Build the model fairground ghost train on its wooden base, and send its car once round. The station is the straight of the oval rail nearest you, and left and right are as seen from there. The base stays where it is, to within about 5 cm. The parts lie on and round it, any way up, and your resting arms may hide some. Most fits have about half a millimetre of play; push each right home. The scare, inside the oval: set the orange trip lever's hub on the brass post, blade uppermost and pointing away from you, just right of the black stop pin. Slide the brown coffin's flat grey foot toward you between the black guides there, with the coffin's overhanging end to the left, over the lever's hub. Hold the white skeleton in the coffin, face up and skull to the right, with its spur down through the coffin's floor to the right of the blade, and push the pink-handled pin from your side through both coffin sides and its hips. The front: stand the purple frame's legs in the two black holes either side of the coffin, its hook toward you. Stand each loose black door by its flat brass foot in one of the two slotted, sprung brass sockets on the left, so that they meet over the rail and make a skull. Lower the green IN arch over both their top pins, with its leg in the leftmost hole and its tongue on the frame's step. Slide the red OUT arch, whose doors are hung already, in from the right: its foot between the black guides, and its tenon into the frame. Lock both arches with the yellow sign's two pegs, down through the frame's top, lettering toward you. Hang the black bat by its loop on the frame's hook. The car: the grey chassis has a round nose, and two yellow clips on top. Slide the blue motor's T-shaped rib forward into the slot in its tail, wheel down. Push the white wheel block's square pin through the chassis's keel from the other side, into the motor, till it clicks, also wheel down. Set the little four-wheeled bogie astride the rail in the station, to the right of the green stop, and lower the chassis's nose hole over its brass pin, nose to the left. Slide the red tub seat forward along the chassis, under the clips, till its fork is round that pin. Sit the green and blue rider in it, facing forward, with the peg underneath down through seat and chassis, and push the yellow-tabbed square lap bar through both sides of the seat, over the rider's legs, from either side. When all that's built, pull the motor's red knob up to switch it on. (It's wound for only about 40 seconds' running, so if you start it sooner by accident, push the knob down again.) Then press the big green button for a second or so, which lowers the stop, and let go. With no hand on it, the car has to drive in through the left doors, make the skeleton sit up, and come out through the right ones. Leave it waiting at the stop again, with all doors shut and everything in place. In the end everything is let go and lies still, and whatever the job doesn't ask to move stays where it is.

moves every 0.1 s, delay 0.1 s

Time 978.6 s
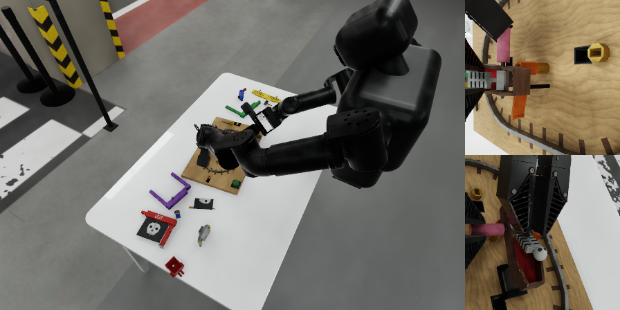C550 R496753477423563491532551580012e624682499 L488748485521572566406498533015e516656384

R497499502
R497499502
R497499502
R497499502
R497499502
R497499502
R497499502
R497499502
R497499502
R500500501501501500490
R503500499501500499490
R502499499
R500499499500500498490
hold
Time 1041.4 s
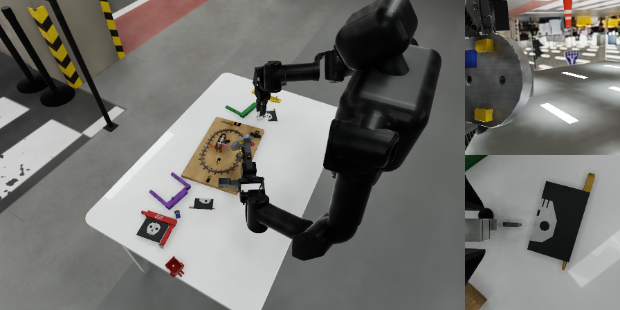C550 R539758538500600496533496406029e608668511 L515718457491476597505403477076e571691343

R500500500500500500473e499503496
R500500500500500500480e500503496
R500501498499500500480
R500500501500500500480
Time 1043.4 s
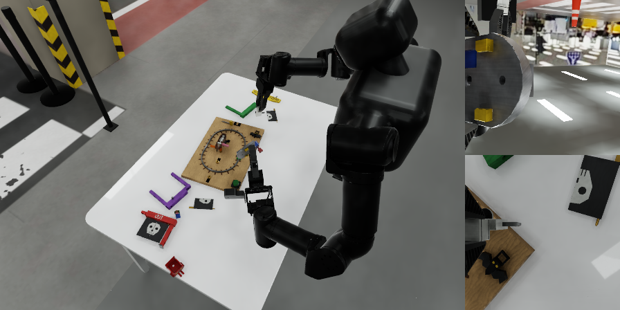C550 R535735522487599489536494407021e616667515 L522709438490477597490403476076e579685327

R494477472496499507490 L514495487500503488490
R494478473496499507490 L514497491500503487490
R493478472495498508490 L510498495500503488490
R493478471495498509490 L509500499500503487490
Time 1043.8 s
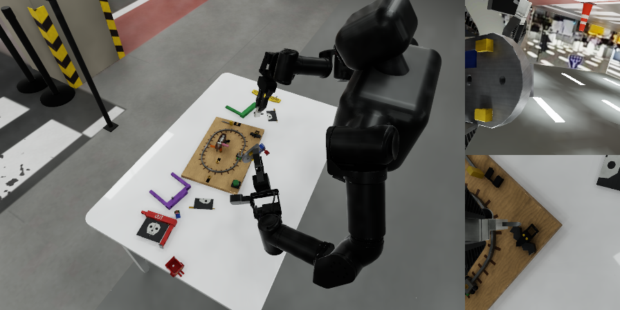C550 R533726511478596483538492408021e619669514 L527707435489478597473407476076e581682322

R494479471495499509490 L508501502500503487490
R494480470495499509490 L511506510501504487490
R493480470495499509490e505508492 L512509517501504487490
R493480470495498509490e504509491 L511508520501503488490
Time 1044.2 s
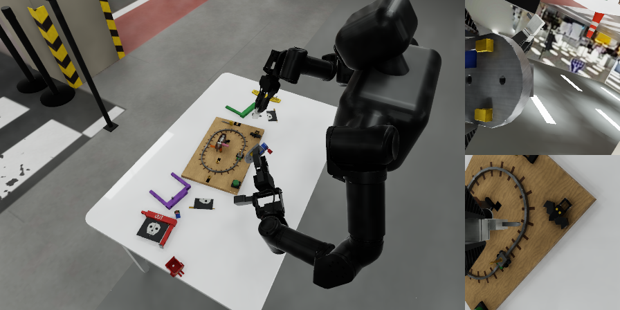C550 R530718498467591475541490409021e622673510 L529709438489479597455414477076e581683324

R493480470495498509490 L509509523501503490490
R493482468495499509490 L507511527500502492490
R493483469495499509490 L505510528500502493490
R494484467495498509490 L505507521501502495490
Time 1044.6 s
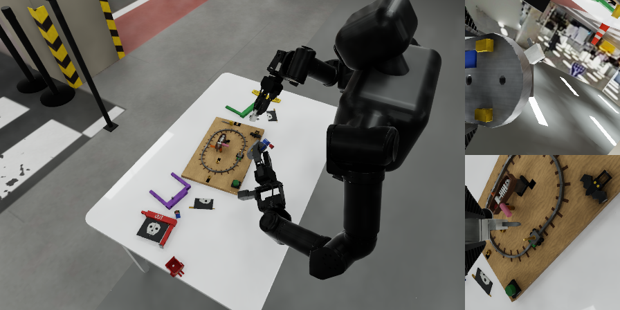C550 R528711488457585469544490411021e624678506 L530713446489480597446419477076e580686329

R493484467495499509490 L503506515501501497490
R493485467495499509490 L503505513
R493486467495498509490 L503504513500501498490
R493487467495498509490 L502504513
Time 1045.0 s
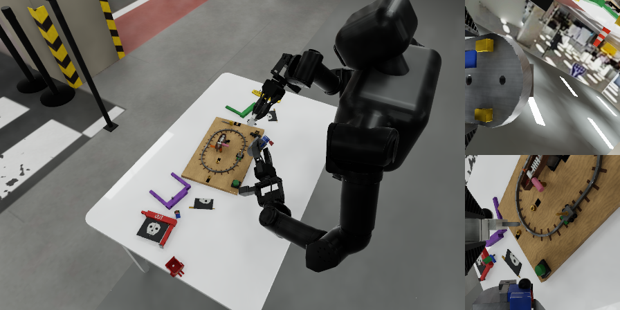C550 R525704473447576461548489413021e625684496 L530716453489480597442421478076e579689335

R494488468495499508490 L503504513500501498490
R497493481497499505490 L504503509
R497495484498499504490 L504501504
R496495483498500504490 L503500501
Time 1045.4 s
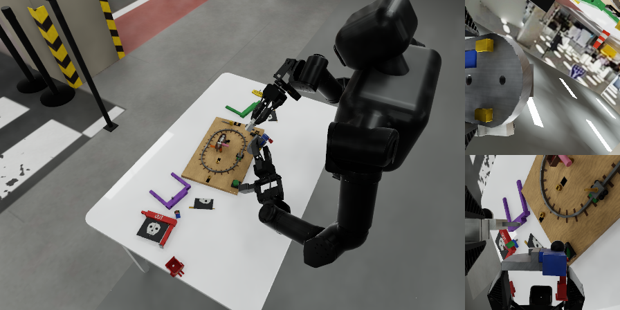C550 R523701464442569457550489414021e626688488 L530717456489481597441422478076e578690337

R497495480498499504490 L503499501
R497496484498499503490 L503499501
R498496488 L503499501
R499497492499500502490 L502499501
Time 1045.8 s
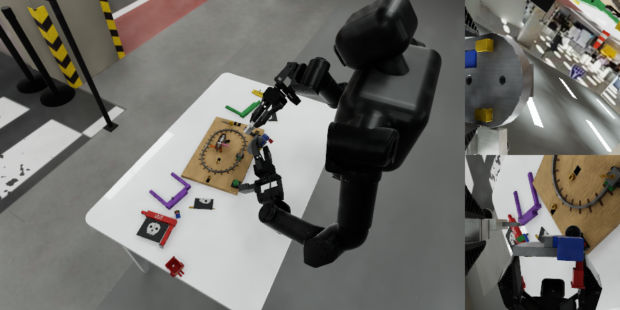C550 R522700458439565455551489415021e627690483 L531717456489481598441422478076e578690337

R501501495
R503504497
R504505497
R504504497 Le495499498
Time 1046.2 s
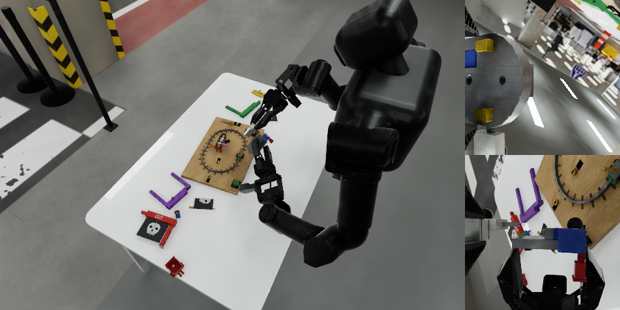C550 R523701456439565455551489415021e629690481 L531717456489481598441422478076e578690337

R505504497 Le495499497
R503502499
hold
hold
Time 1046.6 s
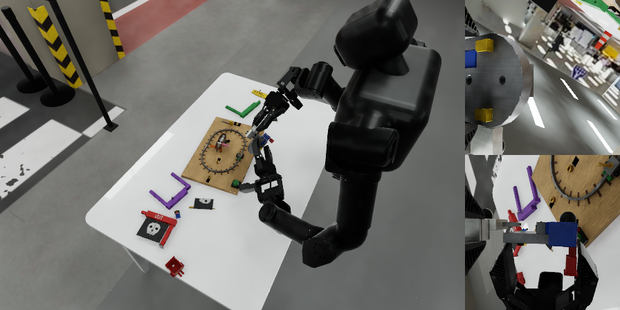C550 R524702455439565454551489415021e631691479 L531717456489481598441423478076e577690337

hold
hold
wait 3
R501500501498500502490
R502501502496500503490
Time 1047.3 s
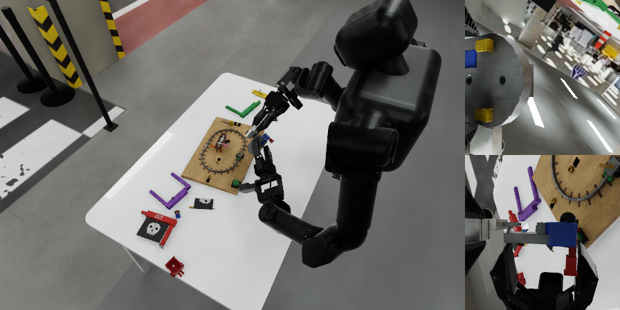C550 R524701455438563454552489415021e632691479 L531717456489481598441423478076e577690336

R504504502497500501490
R504505502
R504504500
R504504500
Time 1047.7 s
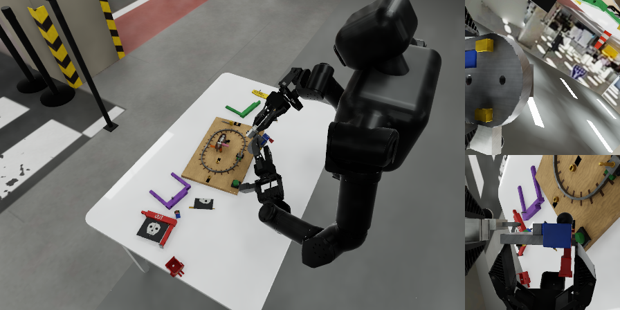C550 R525703456437561453551487415021e636692476 L531717456489481598441423478076e577690336

R503504500
R503504500
R504504500
R504504501
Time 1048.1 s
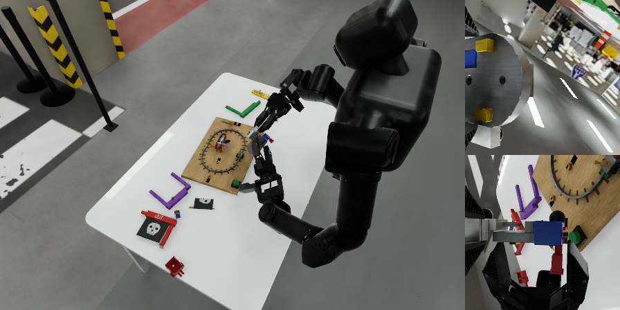C550 R526704456437562452551487415021e638692475 L531717456489481598441423478076e577690336

R502502501
hold
hold
hold
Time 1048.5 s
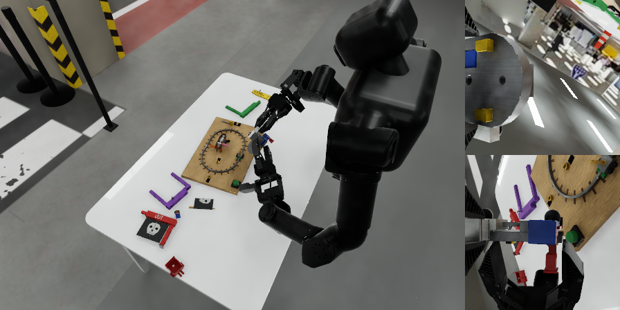C550 R527705456437562453551487415021e639692475 L531717456489481598441423478076e577690336

R502502500
R503505500499500500490
R504506501
R503506501498500500490
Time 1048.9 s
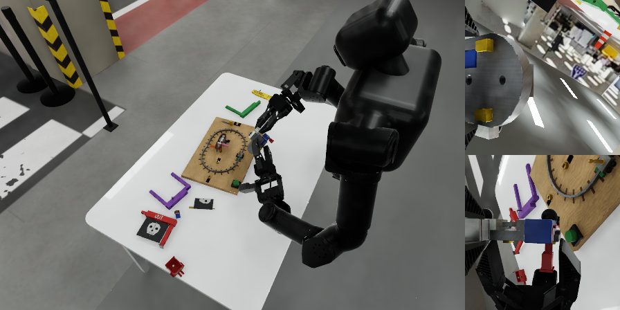C550 R528706456437561452552487415021e640692474 L531717456489481598441423478076e577690336

R502503500
R501502500
hold
hold
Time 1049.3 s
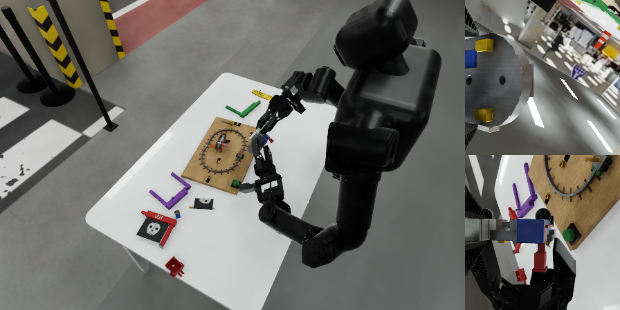C550 R528707457437560451552486416021e642692473 L531717456489481598441423478076e577690336

R502502500
R503504501
R504506501
R504507501
R505509501
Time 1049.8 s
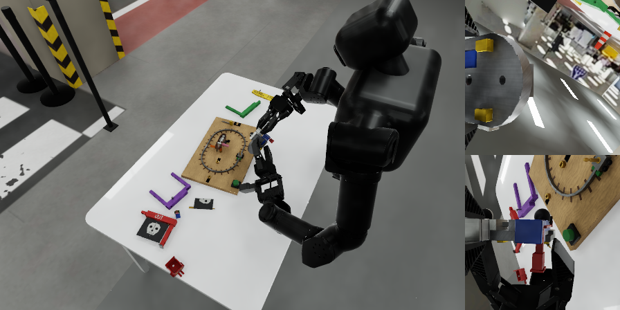C550 R529708457436560451552487416021e644692472 L531717456490481598441422478076e577690336

R506510502
R505509502 L499498499
R504507501 L498498499
R504507501 L497497500
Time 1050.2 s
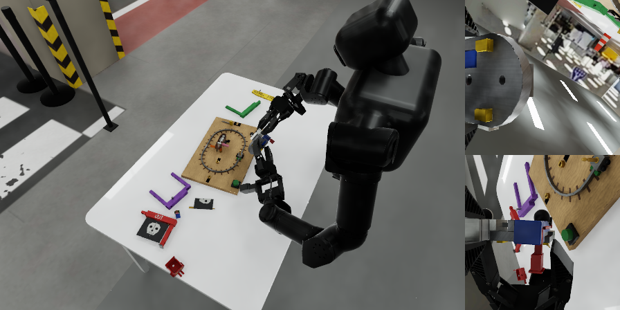C550 R530708457436559451553487416021e645691471 L532718456490481598440422479076e577689336

R503506502 L497497500
R503506502 L497497500
R503506501 L498497500
R503506501 L498498500
R503506501 L498498500
R503505500 L504504500
R503504500 L503504500
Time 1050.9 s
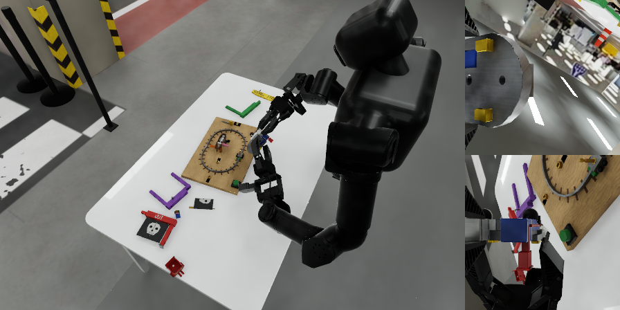C550 R530709457436560451552486416021e645691471 L531716456489480597441423477076e577689336

R502503500 L503503500
R501502500 L502501500
hold
hold
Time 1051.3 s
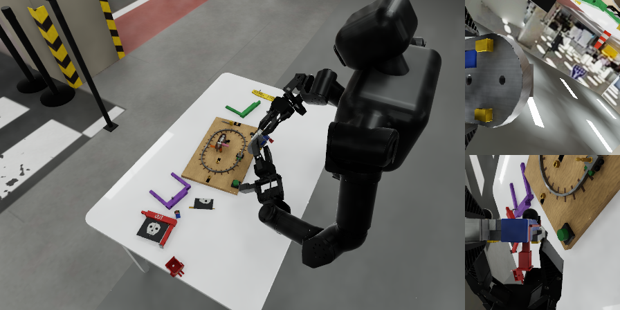C550 R530710457437560451552486416021e646691471 L531717456489481598441422478076e577689336

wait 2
R500500500500501500514
R500500500500501500510
R500499500500501500508
R497495500 L501504500
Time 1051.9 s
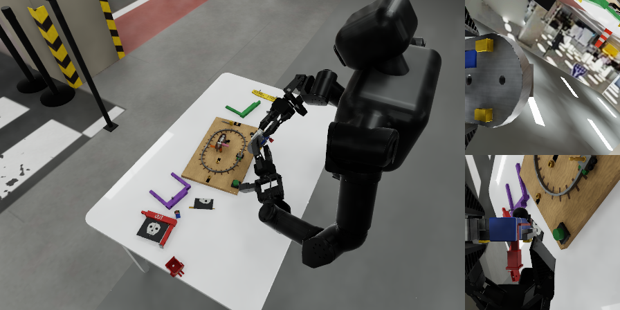C550 R531711457437561452551485415029e646691471 L531716456489480597441423477076e577689336

R497496500 L501504500
R498497500 L501502500
R499498500
hold
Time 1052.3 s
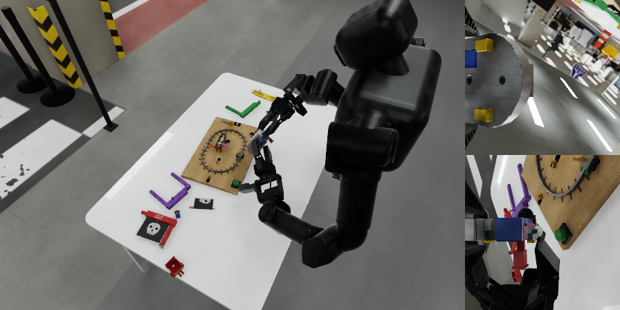C550 R531710457437561452551485415030e646691471 L531716456489480597441423478076e577689336

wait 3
R504496503
R508492506
R515489511
R520487514
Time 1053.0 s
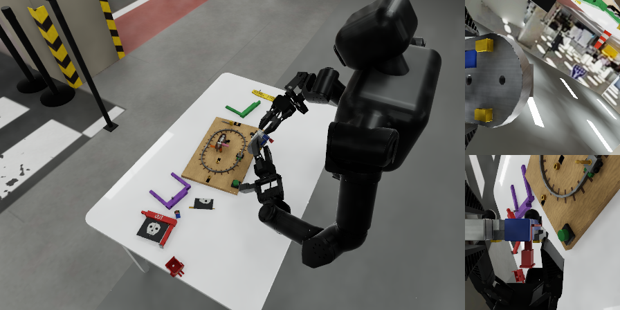C550 R533707459436560451551486415030e648691472 L531717456489481597441423478076e577689336

R515498511507497503500 L497506506495500497490
R509509506514495506500 L494512512489500493490
R508516501517493506500 L492512514486499491490
R507516498517492506500 L493511514485500490490
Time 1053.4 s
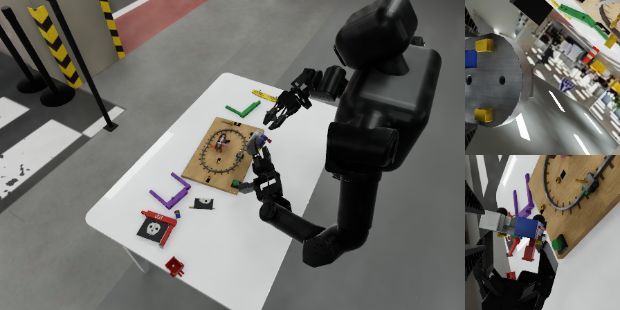C550 R537708463434562458556504418030e656688475 L529722460488496599434425489076e579690336

R507516498516493507500 L493509514484500490490
R507517499516493506500 L493508514484499491490
R508517499516493505500 L494506513485499491490
R506515499517492506500 L494506513485499490490
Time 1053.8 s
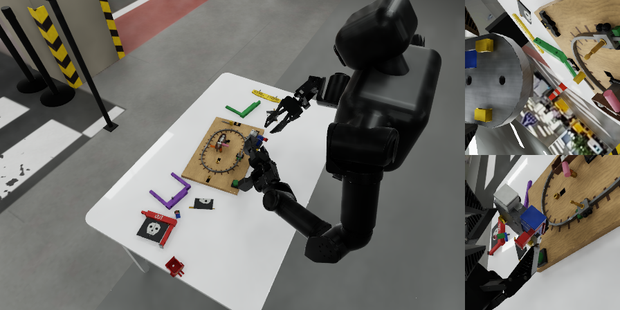C550 R538712463430564467562530427030e666683478 L526728464489523597424435507076e581690338

R507516498516492506500 L494506513485499490490e492504511
R507517498516493506500 L493504514486500491490e486505514
R507516499516493506500 L494506513485501491490
R507516498516492506500 L493506514485500491490
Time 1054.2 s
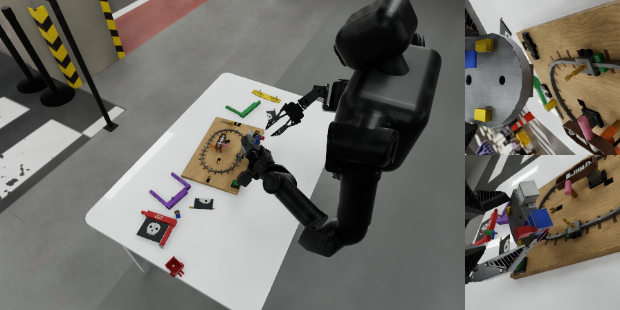C550 R539717463426562475564553444030e673678483 L523733468494546589415451520076e578692344

R506516499517492506500e511489507 L493505515485500491490
R506517498517493506500e509491505 L493506515484500491490e469503529
R506516498516493506500 L493507515484499491490e462500530
R507517498516493505500 L493509514484500492490
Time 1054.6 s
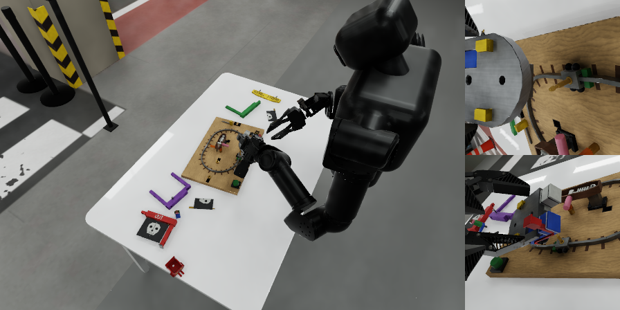C550 R540721464421559483561572466030e677674486 L521737473502566575409470528076e569693357

R507517499516493506500 L493510514484501491490
R507517498516493506500 L491511515483500491490
R507517499515493505500 L490510514485499492490e462485539
R506515499512494504500 L492509513488500493490e464483532
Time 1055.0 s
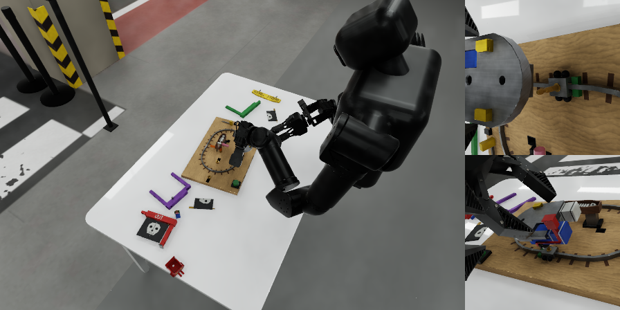C550 R542726464416553488554583490030e678671489 L519742479512580559406490533076e556690372

R505513500510496503500 L492509508489501495490
R504509499506498501500 L494505505493500497490
R504508499504498501500 L498505503497500499490
R503508500505497502500 L499508501498499499490e488494501
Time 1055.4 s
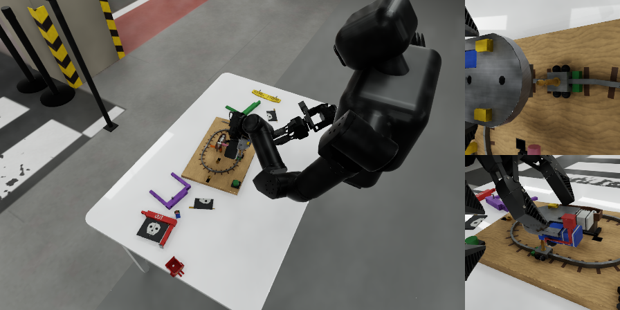C550 R542729464414550490551586501030e679671490 L516744481517585551406498534076e547686380

R504510500506497501500 L499508501498499499490e486493501
R504509500506498501500 L496507500497500500490
R503507500506498502500 L497508500
R503507501505498502500 L499507501498500499490
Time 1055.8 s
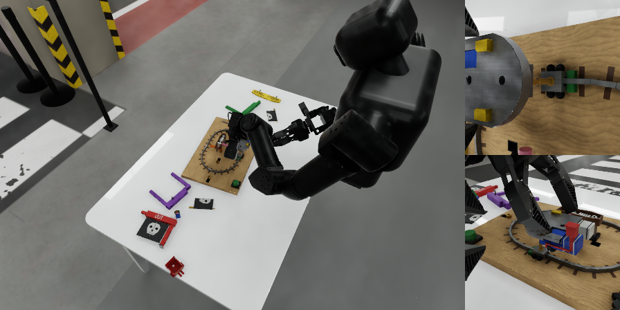C550 R543731464413549491548587510030e679670490 L516747481517585549406500534076e544684381

R502506501 L499504501e493496502
R502504501 L499501500e493496500
R501502501 L498500498
L499500498
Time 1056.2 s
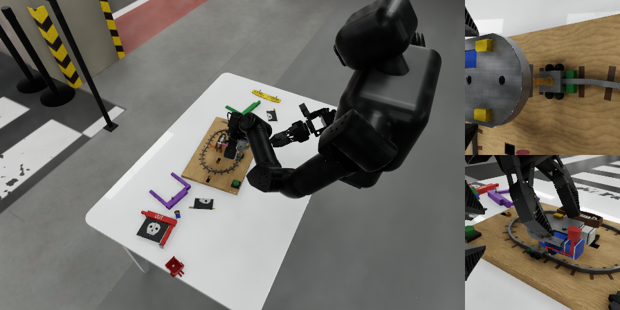C550 R544733464413548491547588513030e679670490 L516749482518586548406501534076e543683382

hold
hold
hold
hold
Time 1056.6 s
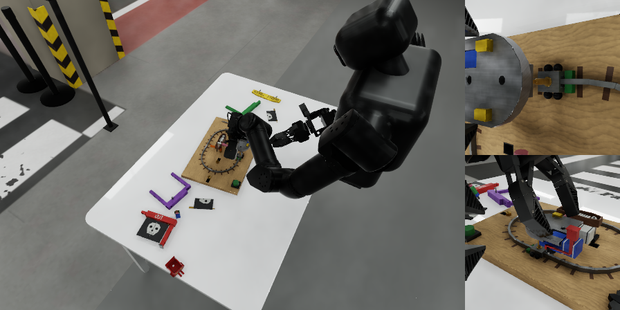C550 R544733464413548491547587513030e679670490 L516749482518586548406501534076e542683381

hold
L499502499
L499503499
L499505499
L499505500e493496499
L500505500e492496499
L498505499
